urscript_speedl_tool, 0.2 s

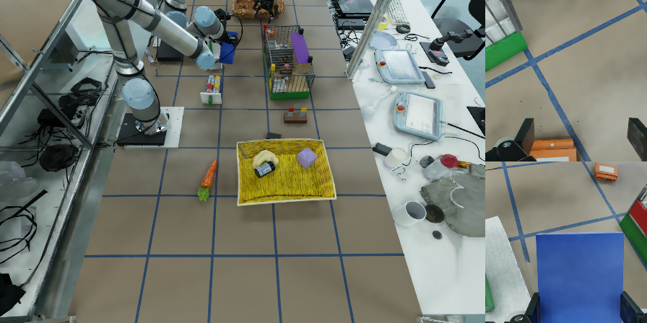R -74 823 1182, 27 79 55, 94 -11 -31, 73. L 118 878 1483, -26 89 -39, -87 -3 50, 88. Camera 979, 0 87 50, 100 0 0

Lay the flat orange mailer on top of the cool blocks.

speedl(in_tool([-0.263, -0.001, 0.001, 0.28, -1.04, -0.34]), a=5) # right
rq_move(159) # right
speedl(in_tool([-0.109, -0.050, 0.030, 0.09, -1.18, -0.08]), a=5) # left
rq_move(0) # left
